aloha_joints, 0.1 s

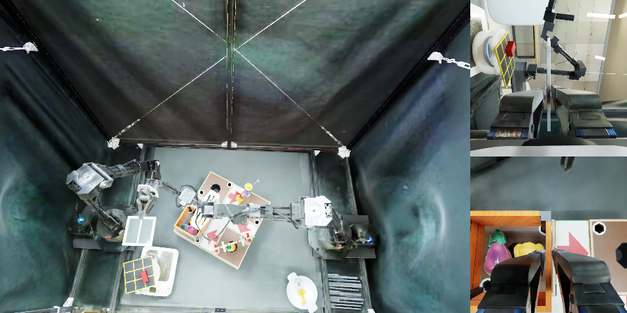R joints -2 27 -21 -14 58 31, 54 109 161, 23 43 -88, 89 -45 1, 6. L joints 55 7 45 -42 119 65, 8 317 202, -100 0 1, 1 0 100, 4. Camera -220 -21 1244, 43 -1 -90, 3 -100 3
[0.957, 0.130, 0.790, -0.740, 2.083, 1.133, 0.07, -0.028, 0.470, -0.362, -0.253, 1.007, 0.538, 0.10]

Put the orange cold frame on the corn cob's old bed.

[0.957, 0.130, 0.790, -0.740, 2.083, 1.133, 0.00, -0.022, 0.430, -0.452, -0.301, 1.148, 0.663, 0.00]
